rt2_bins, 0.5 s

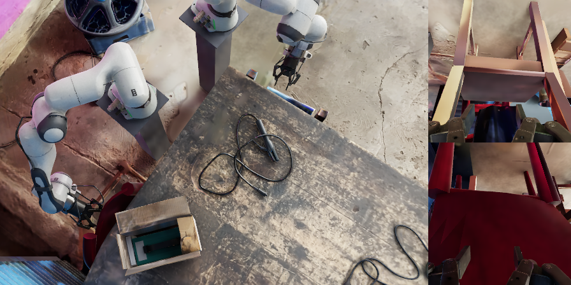R 174 -776 -220, 80 19 -57, -21 98 3, 60. L 372 311 -286, 24 -74 -62, 95 31 0, 57. Camera 671 -555 2015, -15 18 -97, 75 66 0

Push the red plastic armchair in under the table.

0 114 132 137 127 128 128 0 128 128 128 128 128 128 90
